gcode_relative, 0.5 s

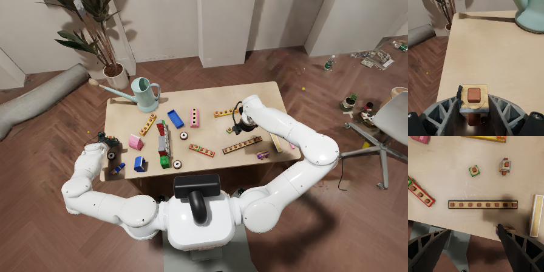R 422 -244 251, 13 4 -99, 30 -95 0, 60. L 532 521 59, 71 1 -70, 1 -100 0, 31. Camera -138 -21 1304, 46 -1 -89, -6 -100 -2

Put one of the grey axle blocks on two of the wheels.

T1 G91 G1 X0.0 Y0.0 Z0.0 A0.0 B0.0 C0.0 S60.5
T2 G91 G1 X0.1 Y0.0 Z-3.2 A0.0 B0.0 C0.0 S0.0
